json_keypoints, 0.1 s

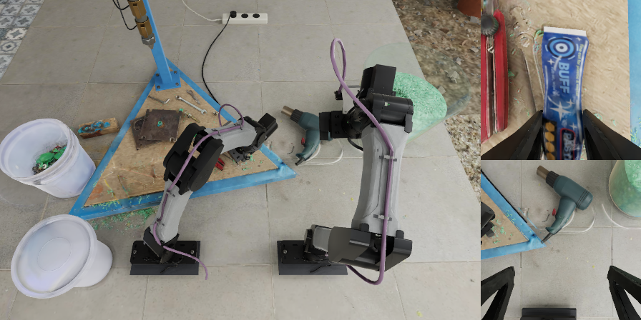R 273 -271 299, 46 0 -89, 2 -100 1, 90. L 367 15 26, 36 33 -87, 68 -73 0, 37. Camera -138 -8 904, 46 0 -89, 0 -100 0
{"right": {"points": [218.0, -271.6, 405.3, 272.1, -216.6, 298.4, 274.2, -326.1, 299.2]}, "left": {"points": [323.8, -24.7, 130.5, 386.1, -6.0, 25.7, 347.1, 35.9, 25.7]}}

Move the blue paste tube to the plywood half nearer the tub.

{"right": {"points": [217.9, -271.6, 405.3, 272.0, -216.5, 298.4, 274.1, -326.1, 299.2]}, "left": {"points": [322.6, -25.5, 114.8, 382.8, -3.4, 10.0, 347.1, 34.9, 10.6]}}
